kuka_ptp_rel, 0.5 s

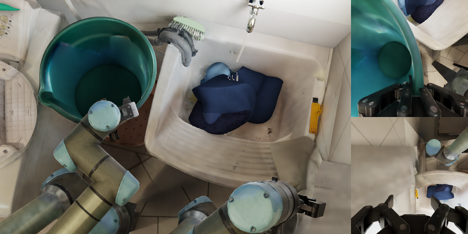R joints 54 -119 54 -48 -101 -36, 174 -233 875, 18 -37 -91, 6 93 -36, 88. L joints 63 -128 125 -91 -81 -151, 299 256 446, 12 12 -99, -81 -56 -16, 5. Camera 78 -9 1895, 19 5 -98, 25 -97 0

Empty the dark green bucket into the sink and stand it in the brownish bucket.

L: PTP_REL {A1 -0.14, A2 -0.30, A3 1.22, A4 -1.15, A5 -0.01, A6 -0.34}
L: GRIP(0.0)
